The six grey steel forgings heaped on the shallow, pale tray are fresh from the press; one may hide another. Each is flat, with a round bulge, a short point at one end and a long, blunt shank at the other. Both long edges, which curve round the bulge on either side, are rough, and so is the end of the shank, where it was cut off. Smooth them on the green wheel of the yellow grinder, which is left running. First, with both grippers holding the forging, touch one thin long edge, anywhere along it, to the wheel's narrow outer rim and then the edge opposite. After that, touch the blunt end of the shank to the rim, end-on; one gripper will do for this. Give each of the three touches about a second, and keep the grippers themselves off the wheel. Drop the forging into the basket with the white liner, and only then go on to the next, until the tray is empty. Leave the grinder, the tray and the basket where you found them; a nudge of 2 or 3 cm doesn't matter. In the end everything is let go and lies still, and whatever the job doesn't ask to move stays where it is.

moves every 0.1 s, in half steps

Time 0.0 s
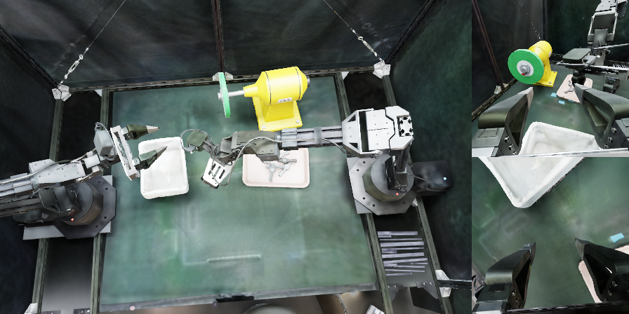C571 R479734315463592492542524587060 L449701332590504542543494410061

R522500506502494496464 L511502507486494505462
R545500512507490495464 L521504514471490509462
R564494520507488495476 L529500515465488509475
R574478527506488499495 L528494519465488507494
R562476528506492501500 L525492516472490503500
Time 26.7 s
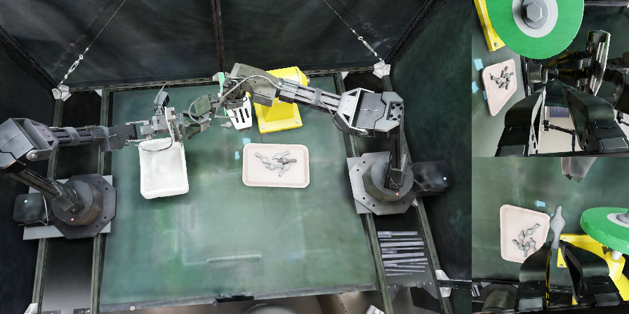C571 R500719351500600493475507597012 L480714350598505518504400505024

R490478501499498508490 L506496497
R490480501499498508490
R492482501501500506490
R494484501
R496488500
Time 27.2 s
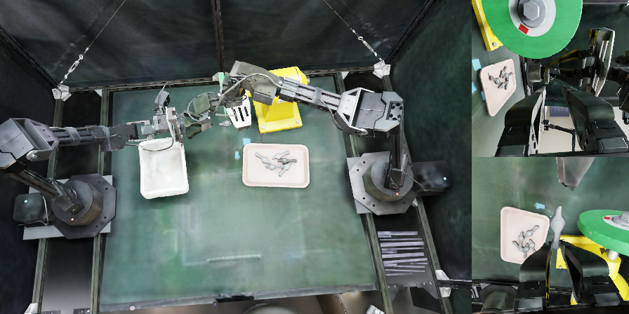C571 R499717351497600493474506596012 L480714350598504518504400505024

R500492500
R500494498
R500494498
R500494498
R500494498
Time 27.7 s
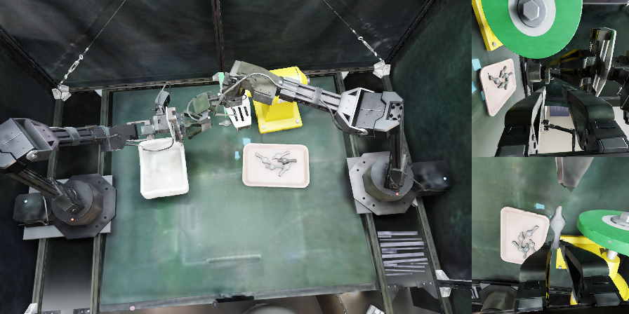C571 R499717351497600493474506596012 L481714349598504518504400505024

R500494498
hold
hold
hold
hold
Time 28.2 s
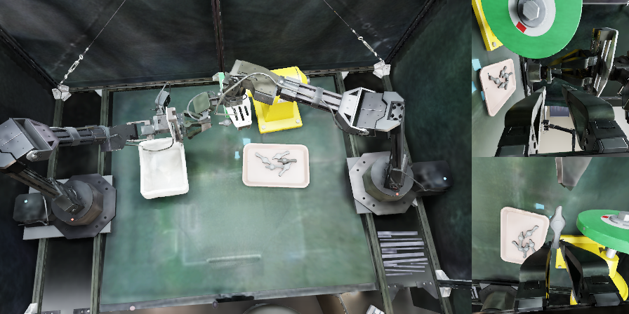C571 R499716351497600494474505596012 L481714349598504518504400505024

hold
hold
hold
hold
hold
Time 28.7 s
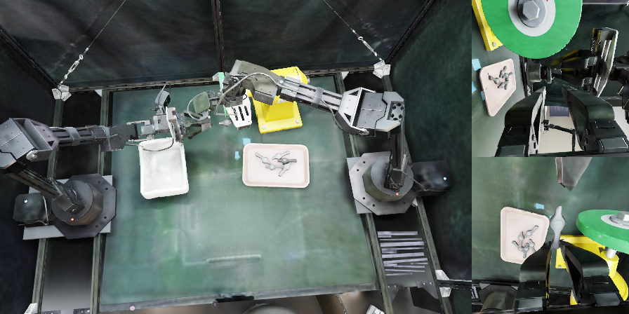C571 R499716351497600494474505596012 L481714349598504518504400505024

hold
hold
hold
hold
hold
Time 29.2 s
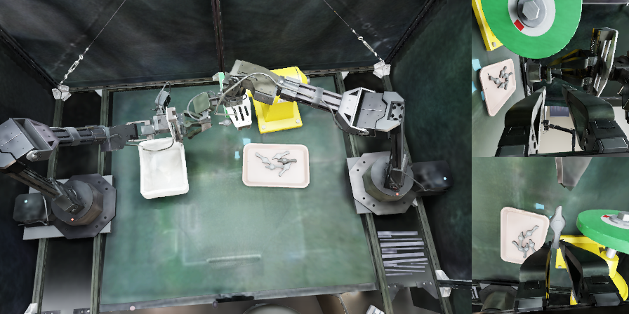C571 R499716351497600494474505597012 L481714349598504518503400505024

hold
hold
hold
hold
hold
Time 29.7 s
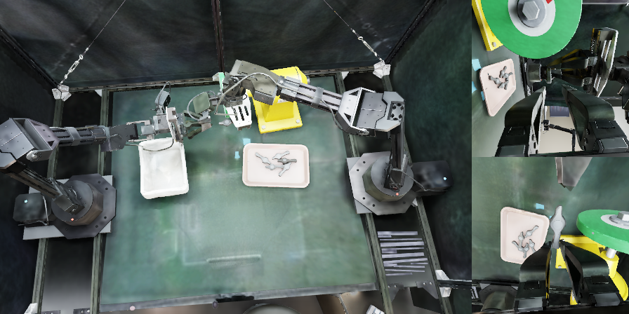C571 R499716351497600494474505597012 L481714349598504518503400505024

hold
hold
hold
hold
hold
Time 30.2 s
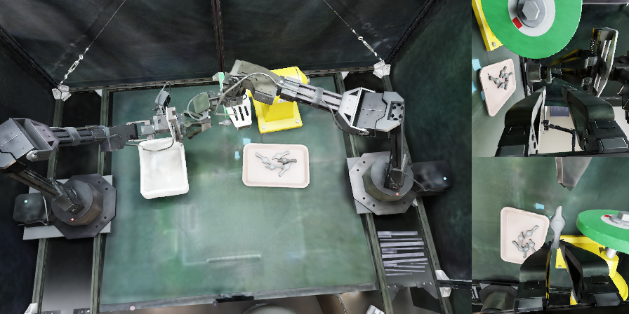C571 R499716351497600494474505597012 L481714349598504518503400505024

hold
hold
hold
hold
hold
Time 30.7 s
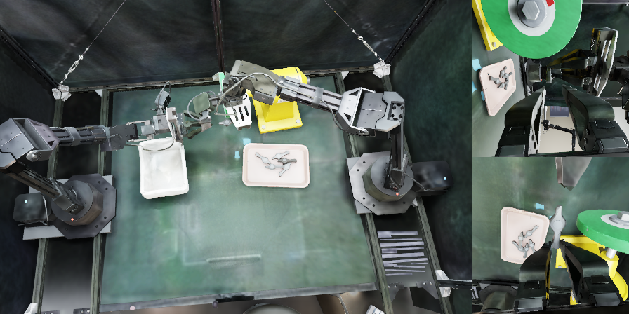C571 R499716351497600494474505597012 L481714349598504518503400505024

hold
hold
hold
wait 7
L510504497502500504500
L522506496504500504500
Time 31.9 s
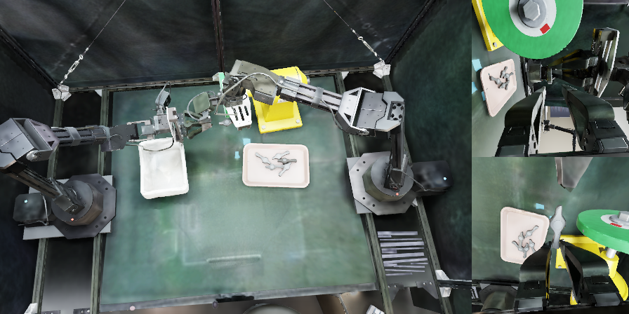C571 R499716351497600494474505597012 L481714349598505518505400504024

L530506497506500505500
L532508499506500505500
L532508505
L534508505
L522504504
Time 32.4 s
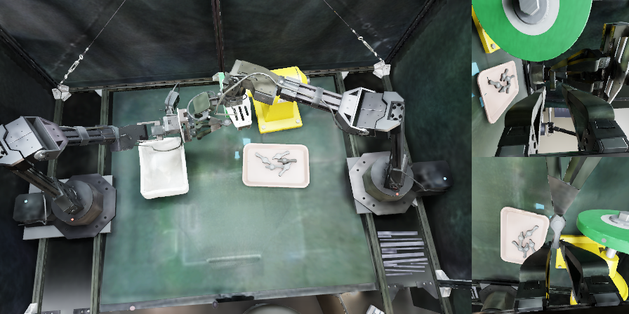C571 R499716351497600494474505597012 L488715349598507518507400502024

L512502503
L504502502
hold
L500500500502500502476
L500500500502500502476
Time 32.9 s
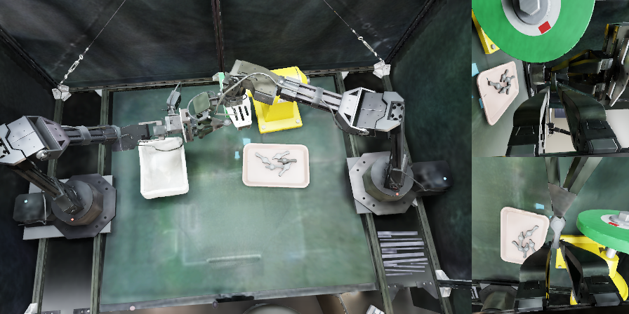C571 R499716352497600494474505597012 L489716350598507518507400502010

L500500500500500500489
L500500500500500500492
L500500500500500500492
L500500500500500500492
R501500508498500500490 L501500506
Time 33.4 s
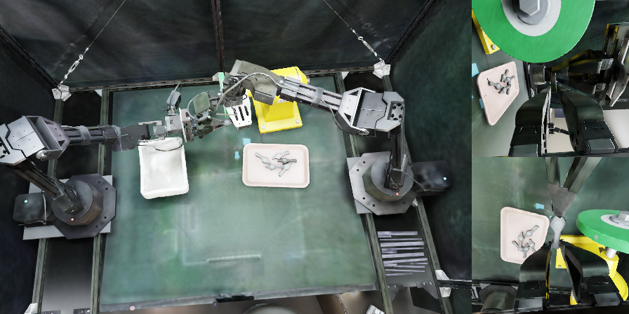C571 R499716352497600493474505597012 L489716350598508518507400502008

R501500512 L501498512498502500492
R501500516496500500490 L500498518
R498498522 L500498522496500500492
R498502524496500502490 L500498522
R496504522494500499490 L498504524494500501492
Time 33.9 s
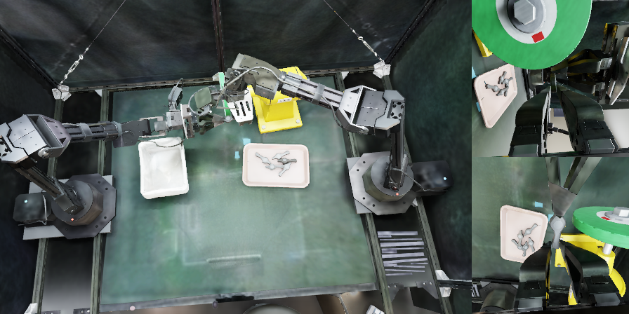C571 R500715354496600491475508597012 L490714352598507517507400503008

R494506518 L498506518
R494508518 L496508518
R492510517 L496510518
R493508515 L497508514
R493510515 L495510516
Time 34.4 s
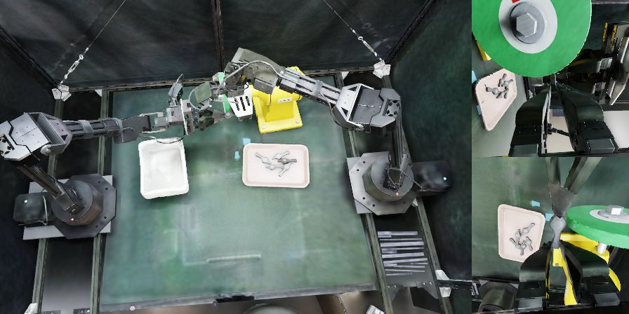C571 R500715357497599490475509596012 L490714355598507517507400504008

R492512517 L494510518
R493510515 L495512516
R493510509 L495510510
R493510505 L497506506
R493508505 L497506506
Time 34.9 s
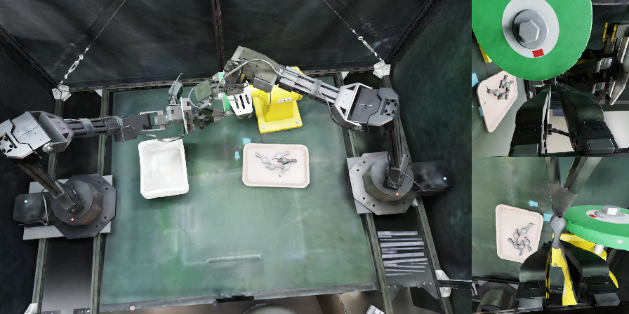C571 R500716358497599490475509597012 L489715357598507517507400504008

R493508505 L497506506
R495508506 L497506506
R495504506 L497504506
R495504506 L497502506
R495504506 L497502506
R495504506 L497502506
R495504506 L498502504
R495504506 L498502504
R495504506 L498502504
R497492494510500505490 L501490492508498501493
R498480482522500506490 L502478478520498504493
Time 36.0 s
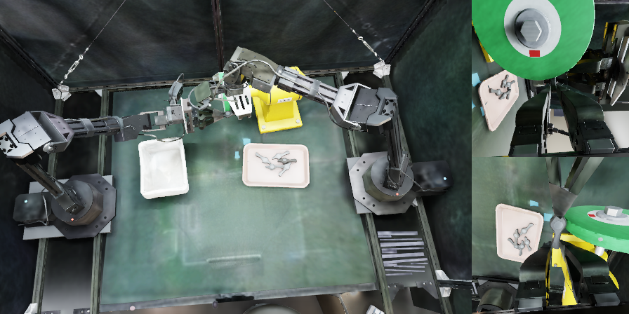C571 R500716358497600492475508596012 L490715356598508517508400502008

R496452496535500509490 L499452492532498505493
R495428508541500510490 L496428504538500505493
R493422530543500510490 L494424526542502506493
R491424549545500510490 L492426545546502506493
R487436557547500510490 L491436551546502506493
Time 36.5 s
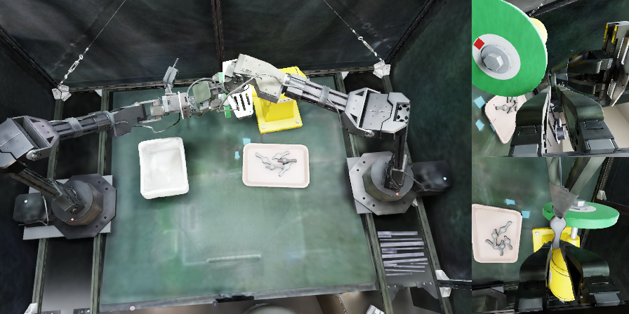C571 R499705364492598520475478594012 L488704362598509520514404474008

R487448553547500510490 L492448547548502506493
R490460545547500512490 L492462539548502504493
R491470537547500512490 L495470534546502504493
R495480530547500510490 L498480524546502506493
R496486524547498508490 L500486520544502506493
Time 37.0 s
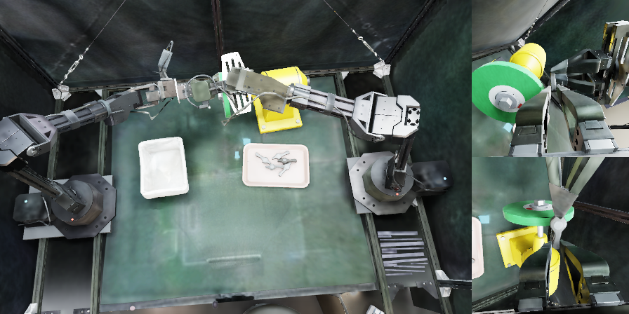C571 R496700374486584552478446581012 L486698371597507522519420443008

R496490520547498508490 L500490518544502506493
R496490520545498508490 L501492514544502506493
R497492516545498508490 L501492512544502504493
R499492516547498508490 L503494510544502504493
R499494516547498508490 L503494510544502504493
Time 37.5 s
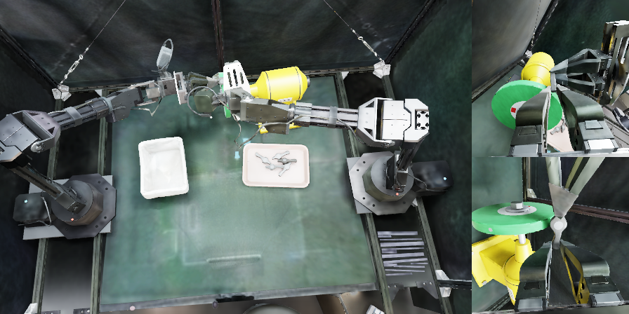C571 R496700378482562576482422559012 L486699375597505524523444420008

R499494516547496508490 L501496510544502506493
R499496512548496506490 L501498508542502504493
R499500510546498506490 L501502506542502504493
R499502506534498503490 L502500502528502503493
R497508506520498500490 L502508500512500501493
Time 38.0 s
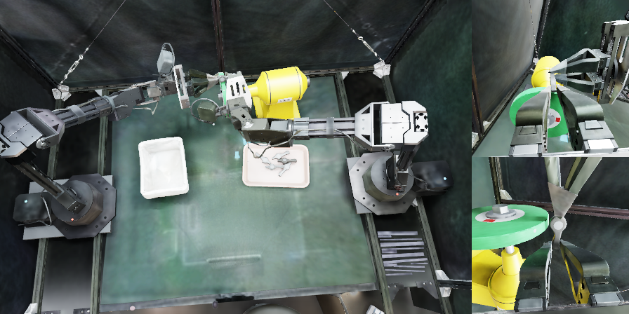C571 R496700381479538590487408536012 L486699376597502524523470408008

R498510504512498499490 L500512500
R498510502508498499490 L500512500
R498508502 L500508498
R496504502 L500504496
R496502500 L500504496
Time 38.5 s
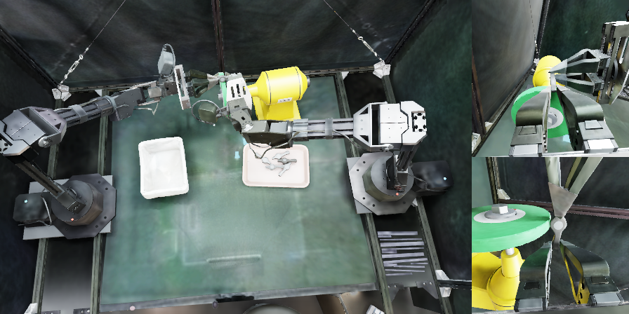C571 R496701381479536591486407534012 L486700377597502524523471407008

R496504500 L500504496
R496504500 L500504496
R498504500 L500502496
R498504498 L500502496
R498504498 L500502496
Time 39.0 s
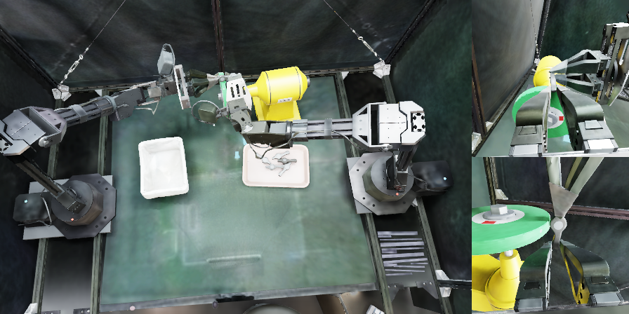C571 R496701381478534592486406531012 L486701377597502524524471407008

L500502496
R498504498 L501502494
R498504498 L500502496
R500502498 L500504496
R500502498 L500502496
hold
L500502496
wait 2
R500490500 L502490498
R500480500 L500480500
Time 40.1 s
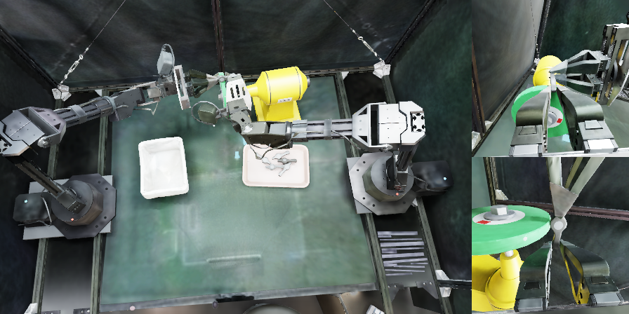C571 R495701381478534592486406531012 L485701377597502524524470408008

R500478502498500500514 L502476502
R500472504498500502513 L502474504
R507466489500502504511 L502472504
R511458469 L499474512
R521456446495502506500 L493468511501502508493
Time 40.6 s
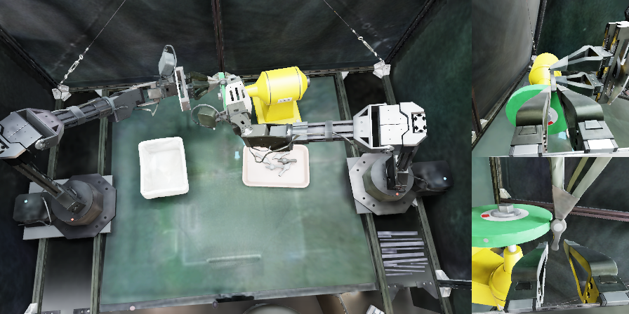C571 R496700377478536591484407533024 L486700374598506521522469408008

R532458433489502507500 L489462507498504520493
R533468447489502505500 L489458509500504520493
R541486452486504505500 L487456511504500520493
R553502453484506505500 L489454507504498522493
R559508449481506506500 L489454505506498523493
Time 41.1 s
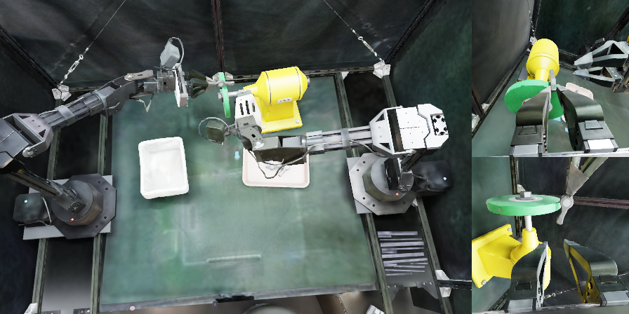C571 R503700364479545587486411543024 L485699372595526517525468409008

R561516451479506506500 L494452499508498523493
R562522456479506506500 L497452492508498525493
R562528459480506504500 L497454490508496525493
R560532459480506504500 L497454490510496525493
R562538463480508504500 L499456492510496525493
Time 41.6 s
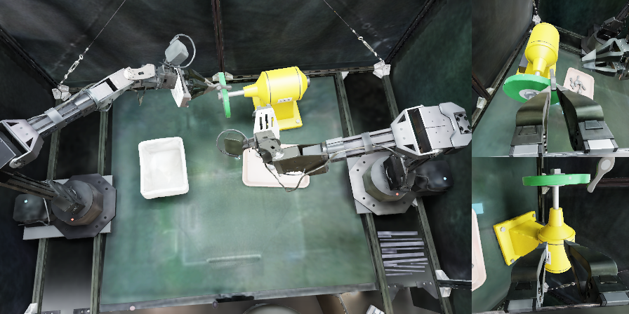C571 R514707354481556581489417555024 L484696368588545518532473409008

R561540465480508504500 L501456494510496525493
R561544467478506504500 L501460494508496525493
R559548471478506504500 L500462496508494525493
R555548475480506502500 L502460496508494523493
R554550479476508502500 L507464495507492529493
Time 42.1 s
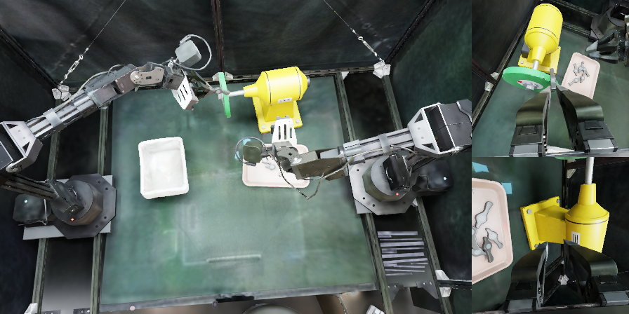C571 R528719346484569571493428569024 L484694363573565520541482411008

R554554479472508503500 L509468493507488533493
R539536490480508502500 L508474501506492523493
R533530495480508502500 L510476499508490523493
R532532497476512502500 L510478503510482527493
R534534499472512499500 L516478495511476529493
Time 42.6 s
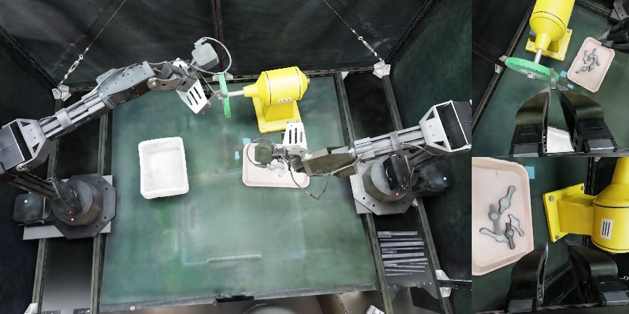C571 R535728342486580558497441581024 L485693360552581528553495415008

R530530499470512499500 L521480488513476529493
R524524498470512499500 L519482490518472528493
R522520498470514499500 L515482493520470526493
R518516500470514499500 L514484495522468522493
R516514499468512499500 L514484495522468520493
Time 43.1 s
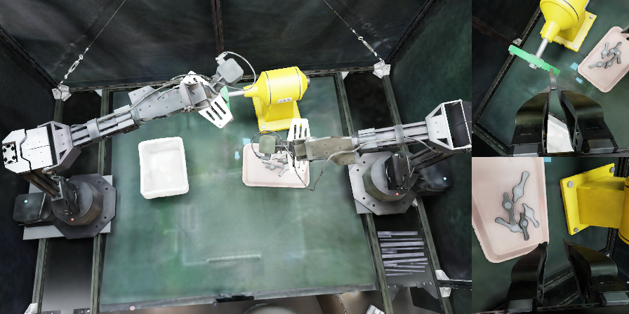C571 R540733340492592539504461592024 L488695355525586545567518428008

R512510499468512499500 L514486495525466516493
R508508499470514499500 L514486495527464515493
R504506498470514499500 L514488497527464511493
R502504500470514499500 L514488499528468507493
R500504502480510500500 L508482505520478502493
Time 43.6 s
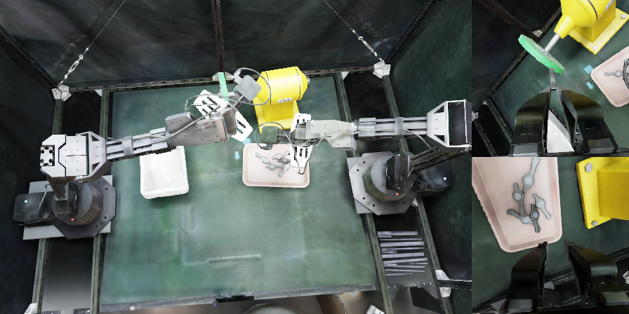C571 R544736339497598519511481598024 L491697351501578562578539450008

R500504502480510498500 L505482507516480499493
R500508500476510498500 L505484509516480497493
R498504504482510498500 L505484511512484495493
R500504504480510498500 L505482509511488495493
R500506500476510496500 L505480511511488495493
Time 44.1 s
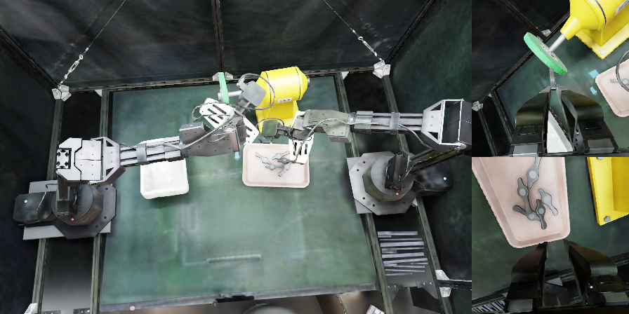C571 R545738338500600507516493598024 L492698351493574567581544461008

R500506502480508498500 L503480510509490495493
R497500508490506501500 L503482510511488495493
R491496505 L505482509513488493493
R491496505 L503480508509490493493
R491496505 L503478508507494493493
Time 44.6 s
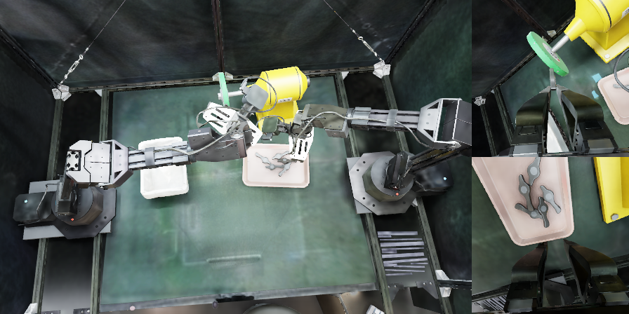C571 R546738338501600499520501598024 L492699351488570571582547468008

R491496505 L501478510505496492493
R495498506 L501478510503496492493
R498498504 L501478510503496492493
L499482510503498494493
L497490510
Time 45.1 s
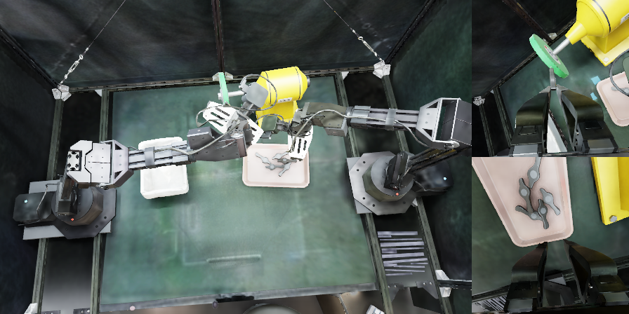C571 R545738338500600499520501598024 L493697351488569571584546470008

L497492506
L498494504
L498494504
L498494504
L498494502
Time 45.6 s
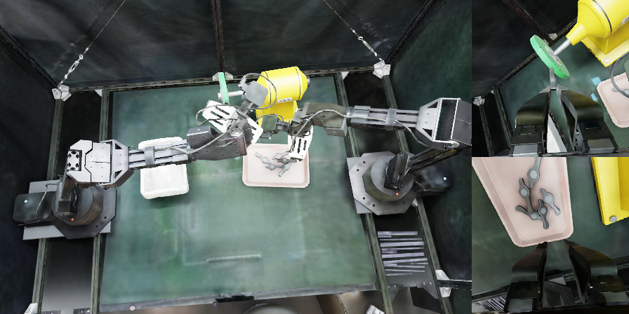C571 R545738338500600498520501598024 L493697352488569572584545470008

L500494500
L500496500
hold
hold
hold
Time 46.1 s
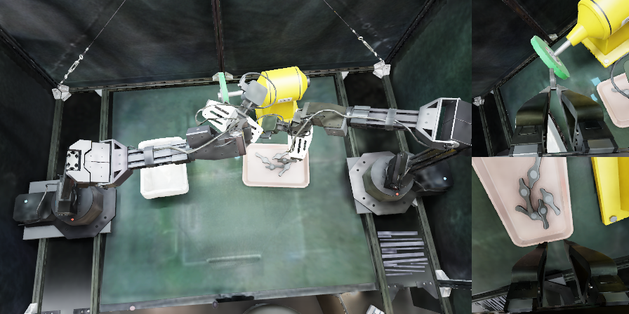C571 R545738338500600498520501598024 L493697352489569572584545470008

hold
hold
hold
hold
hold
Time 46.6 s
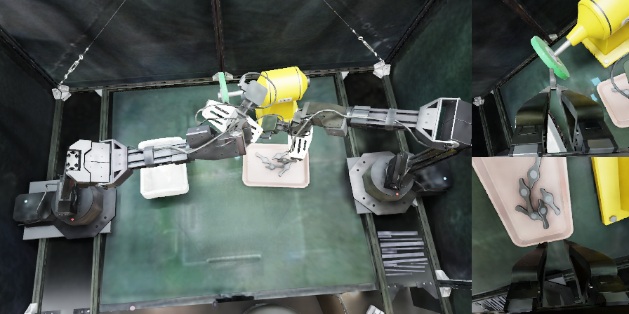C571 R545738338500600498520501598024 L493697352489569572584545470008

hold
hold
hold
hold
L498504504
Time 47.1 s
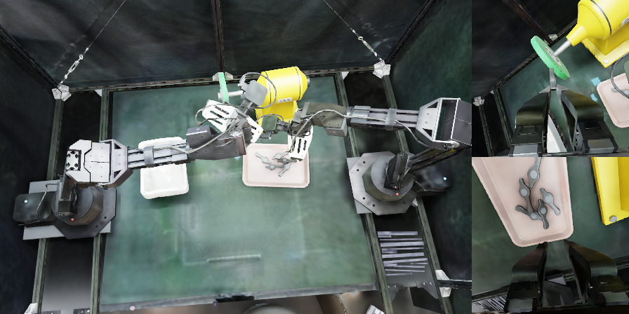C571 R545738338501600498520501598024 L493697352489569572584545470008

L497508508
L495514512
L495520514
L495516508
L495516508
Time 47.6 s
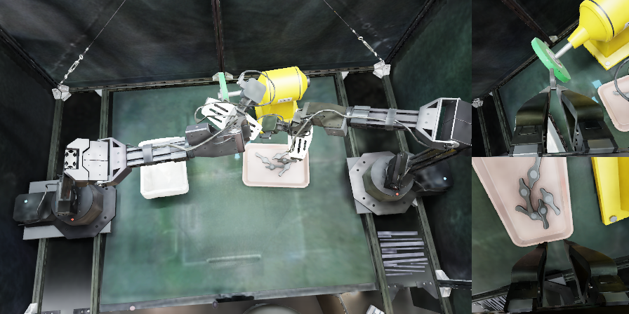C571 R545738338501600498520501598024 L492698354489569572585544470008

L495518508
L495516506
L495518508
L495518508
L497516506
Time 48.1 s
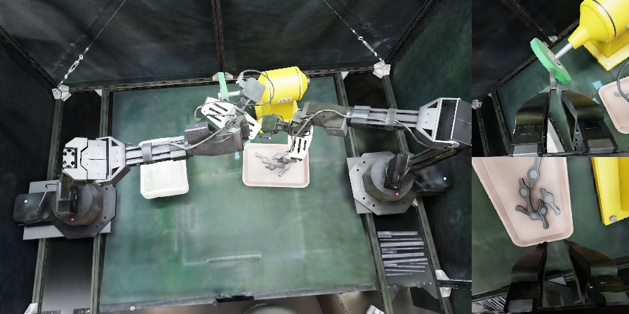C571 R545738338501600498520501598024 L492699355490569572585544470008

L495514506
L495516506
L495514506
L495514506
L495514506
L495512506
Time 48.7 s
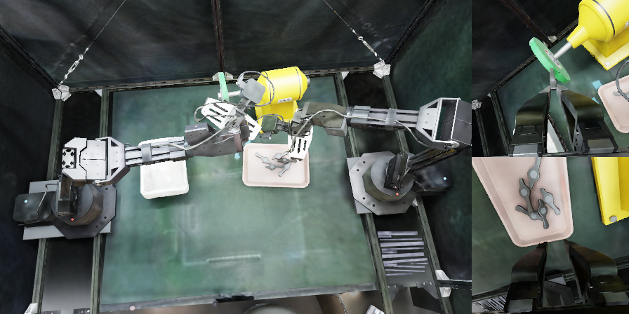C571 R545738338500600498520501598024 L492700355490569572584544469008

L495510508
L495510510
L495510510
L495510510
L495510510
L495510510
L492500495494494499493
L490490481490490495493
L469494467481484486493
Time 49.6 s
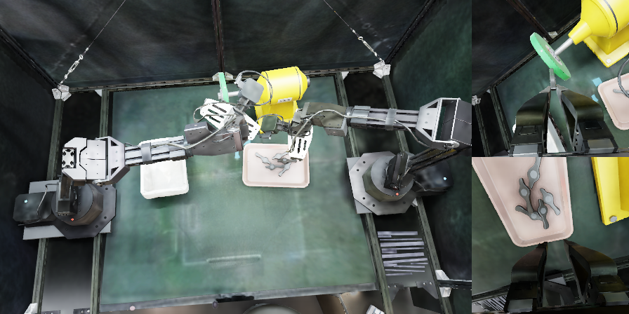C571 R545738338500600498520501598024 L490700353488572569586542471008

L458500456476482478493
L442510449474484476493
L436522450474484480493
L448526459479488486493
L446530459479490486493
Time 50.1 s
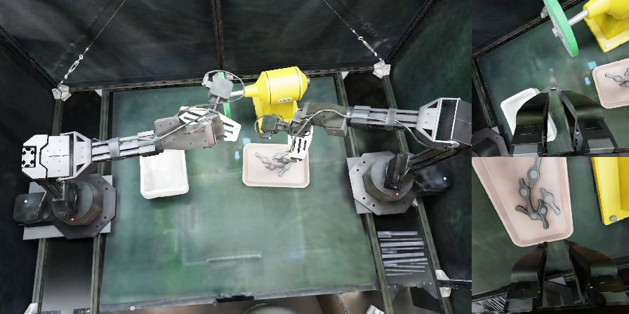C571 R545738338500600498520501598024 L478702345493584554595522478008

L442534458477488484493
L447530463479490484493
L445532463479488486493
L442538456477488486493
L449534461479490488493
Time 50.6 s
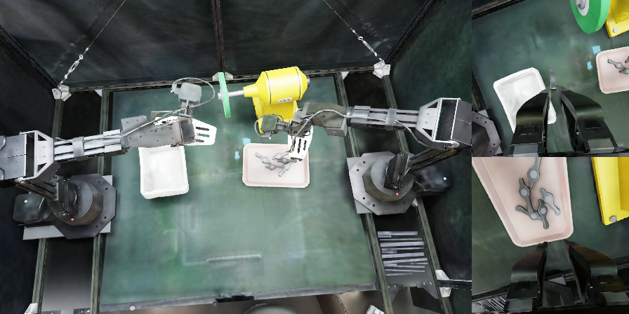C571 R545738338500600498520501598024 L466706338500591541599506486008

R500508500496500498500 L447536461477490486493
R500516500492500495500 L442540458477488484493
R500518500492500497500 L449536461479488486493
R500516500490500497500 L449542463477488488493
R500516498488500497500 L446548459475488488493
